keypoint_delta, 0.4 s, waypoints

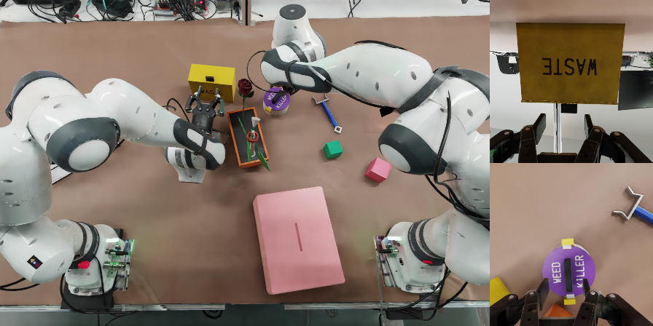R 121 928 627, 0 100 0, 80 1 -60, 48. L -137 902 610, 13 -4 99, -99 2 13, 56. Camera 1045, 0 94 34, 100 0 0

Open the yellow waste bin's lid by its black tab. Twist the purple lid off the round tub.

R501524500504500494498499500 L500496523497500499497503501
